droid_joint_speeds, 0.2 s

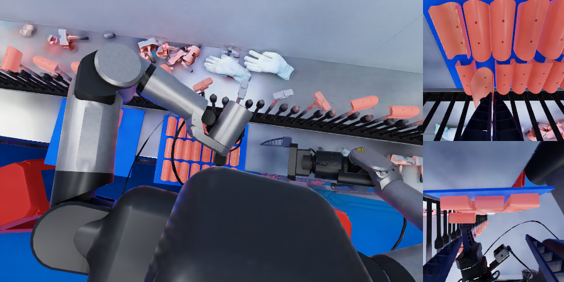R joints -42 -75 81 -90 10 -54 133, 240 -132 100, -8 91 -41, -100 -9 0, 99. L joints -95 34 -97 -113 -114 -71 -23, 316 19 82, 23 3 -97, -12 99 0, 2. Camera 122 20 864, 18 4 -98, 23 -97 0

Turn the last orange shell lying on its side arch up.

[0.00, 0.00, 0.00, 0.00, 0.00, 0.00, 0.00, 0.02, -0.20, 0.05, -0.03, -0.07, 0.17, 0.05, -0.01, 1.00]
